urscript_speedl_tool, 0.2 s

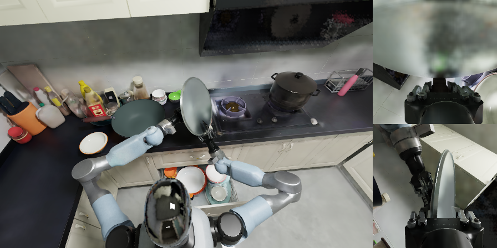R 57 733 651, -45 -66 60, 72 -67 -19, 54. L 7 682 740, 68 0 74, 35 88 -32, 37. Camera 933, -2 75 66, 100 3 0

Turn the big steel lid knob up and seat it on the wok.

speedl(in_tool([-0.003, -0.002, -0.062, 0.00, 0.00, 0.00]), a=5) # right
rq_move(120) # right
speedl(in_tool([-0.002, 0.002, -0.001, 0.00, 0.00, 0.00]), a=5) # left
rq_move(255) # left
